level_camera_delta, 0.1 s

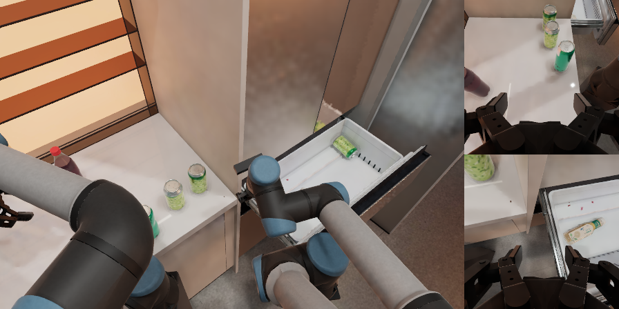R 76 882 549, -1 94 35, 91 -14 40, 56. L -532 703 409, 49 79 38, 62 0 -79, 85. Camera 1312, 0 78 63, 100 0 0

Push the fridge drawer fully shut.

R576508501484502495459 L500500500
